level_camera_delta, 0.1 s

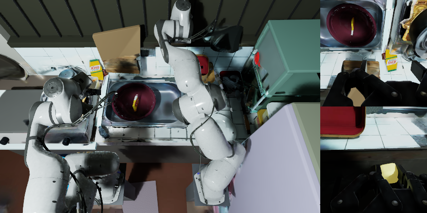R 73 878 960, -7 92 38, -100 -7 0, 37. L -379 857 547, -1 87 49, -100 -2 2, 89. Camera 1369, -1 88 48, 100 1 0

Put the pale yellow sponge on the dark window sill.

R500500500500500500469
